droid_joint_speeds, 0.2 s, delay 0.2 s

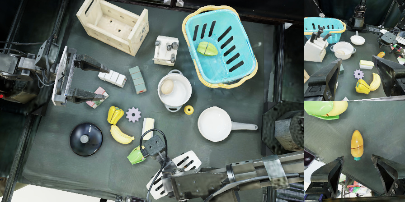R joints 25 20 7 1 63 70, -188 -87 68, 0 -1 -100, 72 -70 0, 60. L joints 0 -34 72 -10 -24 -4, 13 141 204, 7 -97 -25, -97 -12 20, 68. Camera -107 -10 699, 19 4 -98, 17 -98 0

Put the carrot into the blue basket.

[0.00, 0.00, 0.00, 0.00, 0.00, -0.01, 0.11, 0.00, 0.00, 0.00, 0.00, 0.00, 0.00, 0.00]
